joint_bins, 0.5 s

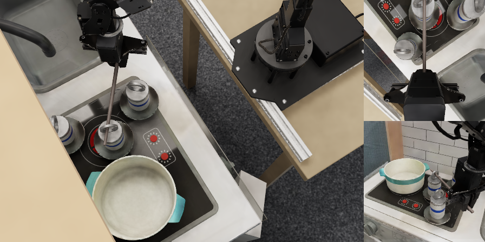R joints -30 2 32 4 55 -85, 235 -127 81, 4 4 -100, 79 -61 0, 5. Camera 316 189 704, -17 -26 -95, -84 54 0

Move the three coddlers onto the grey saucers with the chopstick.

90 126 133 130 125 89 0
